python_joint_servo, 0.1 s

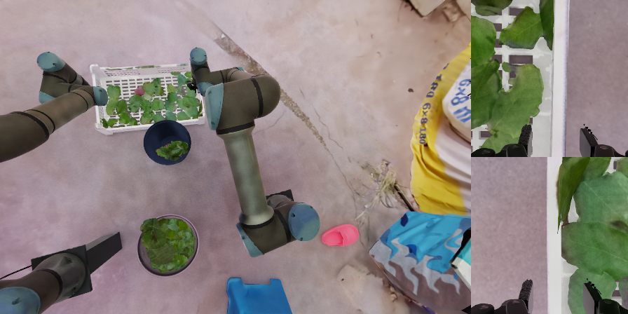R joints 94 -17 69 -142 -91 9, 731 -227 99, -1 0 -100, 7 100 0, 47. L joints 74 -16 65 -139 -90 -11, 770 331 102, -1 0 -100, 6 100 0, 46. Camera 197 -120 1195, 9 -20 -98, -23 -96 17
right.servo_j([1.642, -0.303, 1.211, -2.483, -1.584, 0.154])
right.gripper.move(0.047)
left.servo_j([1.296, -0.272, 1.128, -2.432, -1.577, -0.197])
left.gripper.move(0.046)

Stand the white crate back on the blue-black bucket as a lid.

right.servo_j([1.639, -0.272, 1.193, -2.498, -1.584, 0.151])
left.servo_j([1.299, -0.239, 1.104, -2.441, -1.577, -0.195])
left.gripper.move(0.047)
